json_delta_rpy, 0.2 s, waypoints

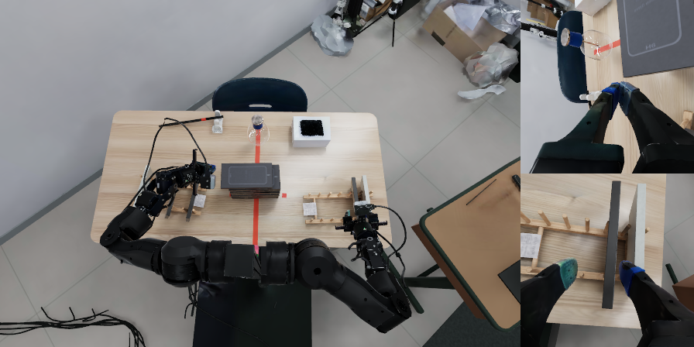R 195 -364 146, 72 -5 -70, 8 -98 16, 44. L 333 144 214, 50 -61 -61, -73 8 -68, 0. Camera -37 -37 1210, 33 1 -94, 1 -100 -1

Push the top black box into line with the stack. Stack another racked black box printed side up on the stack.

{"right": {"position": {"x": 4.0, "y": -1.1, "z": 6.1}, "rotation": {"roll": 1.2, "pitch": -2.6, "yaw": -1.6}}, "left": {"position": {"x": -2.3, "y": -1.2, "z": -3.3}, "rotation": {"roll": -1.5, "pitch": 3.7, "yaw": 2.1}}}
